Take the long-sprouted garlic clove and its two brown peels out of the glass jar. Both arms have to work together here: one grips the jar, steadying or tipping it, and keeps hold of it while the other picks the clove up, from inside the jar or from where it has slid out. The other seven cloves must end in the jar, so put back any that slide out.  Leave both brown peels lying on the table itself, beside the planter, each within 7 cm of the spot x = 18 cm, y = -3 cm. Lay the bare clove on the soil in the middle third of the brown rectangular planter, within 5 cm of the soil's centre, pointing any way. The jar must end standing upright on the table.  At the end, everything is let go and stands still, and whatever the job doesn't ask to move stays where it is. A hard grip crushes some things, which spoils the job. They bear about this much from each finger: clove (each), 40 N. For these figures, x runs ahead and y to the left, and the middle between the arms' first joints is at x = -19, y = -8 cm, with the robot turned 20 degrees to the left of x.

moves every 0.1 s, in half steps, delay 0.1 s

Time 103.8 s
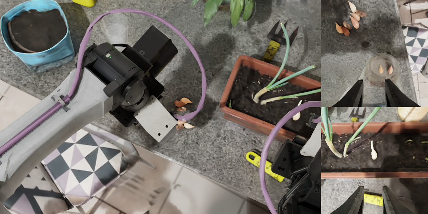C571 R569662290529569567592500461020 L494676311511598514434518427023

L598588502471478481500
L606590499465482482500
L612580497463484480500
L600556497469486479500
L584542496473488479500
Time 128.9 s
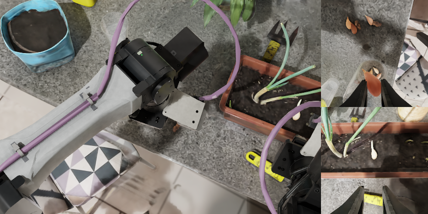C571 R569662290529569567592500461020 L496670311501599513468513406014

L401490575488540509500
L415508570480556507500
L446522548476558505500
L461526534476554503500
L482510511484540501500
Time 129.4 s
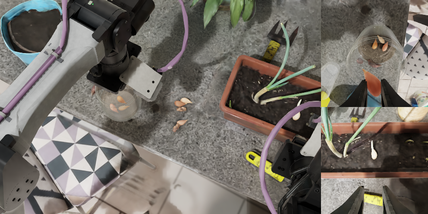C571 R569662290529569567592500461020 L478673326497600503451501413014

L496494498492528498500
L504488492498518498500
L504488494500512498500
L504488496500508498500
L504488496500508498500
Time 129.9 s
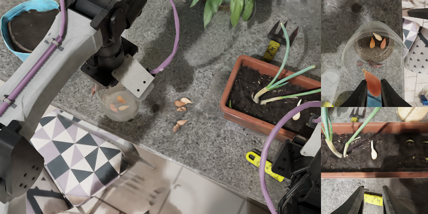C571 R569662290529569567592500461020 L477674326498600499442498419014

L504488498
L502492498
L502494498
hold
hold
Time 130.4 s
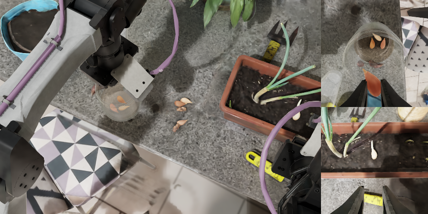C571 R569662290529569567592500461020 L477673326498600499440498420014

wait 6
L500518500
L500538500
L500562500
L502576504
L504574510506498498500
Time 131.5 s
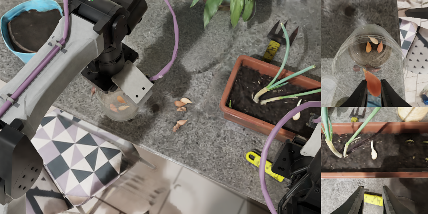C571 R569662290529569567592500461020 L476681324497600496440495420014

L507570514508498496500
L509558516510498496500
L509550516510498496500
L507536514508498496500
L505528512506498498500
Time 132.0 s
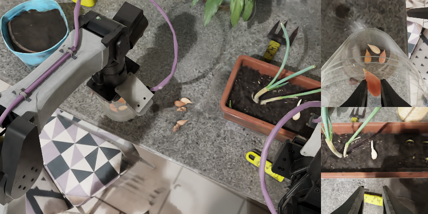C571 R569662290529569567592500461020 L477691325498600498440497420014

L502520508504498498514
L500516504502498500509
L498516500
L498514500
L498514498
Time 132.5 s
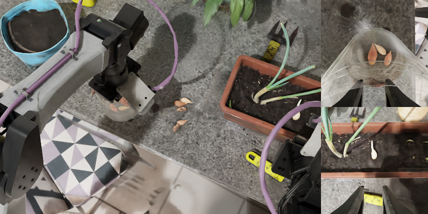C571 R569662290529569567592500461020 L477692326499600500440499420023

L498514498
L498514498
L498484498500498500495
L498454500500500500495
L498428500500500500495
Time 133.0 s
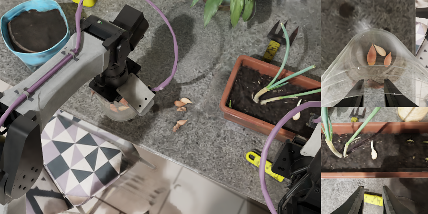C571 R569662290529569567592500461020 L477692326498600499440499420019

L500406500
L497404488498496500500
L495408472496494502500
L507424424494476500500
L519434381494458498500
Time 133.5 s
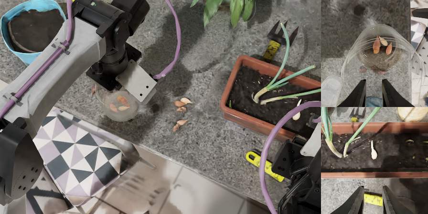C571 R569662290529569567592500461020 L479678326500600501443501418017

L529444353494444494512
L535450350496434492512
L539472380497426488507
L542490404497422484500
L550512444499420480500
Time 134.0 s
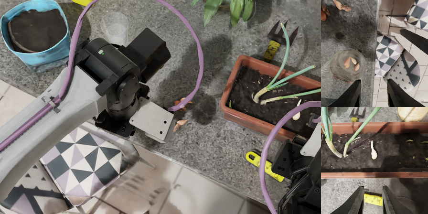C571 R569662290529569567592500461020 L486670297503600499471500404028

L559526475503420474500
L571542511507422468500
L578552535510426463500
L587564564514428457500
L596572584518428453500
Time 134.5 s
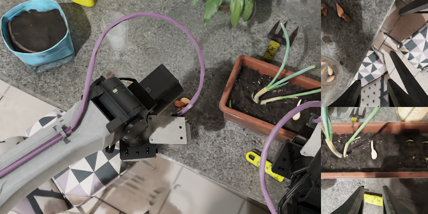C571 R569662290529569567592500461020 L494681294515599504515502401028

L598582596518430451500
L599586604518434453500
L588572596516442457500
L580552588518452461500
L561540571517464469500
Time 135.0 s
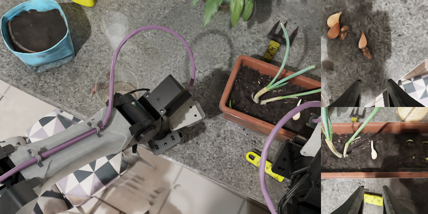C571 R569662290529569567592500461020 L507699306531593517550499413028

L545540558515472475500
L528528545513480483500
L516516533512488489500
L511502530510492494500
L509498528510494496500
